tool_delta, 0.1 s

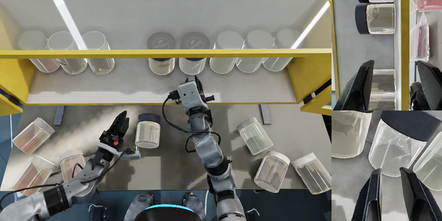R 78 562 354, -5 13 99, 92 -38 10, 19. L -121 597 247, 41 -1 91, -3 100 2, 48. Camera 805, 0 91 41, 100 0 0

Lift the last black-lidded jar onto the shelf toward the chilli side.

R499482486524498493499 L503521505481504490501
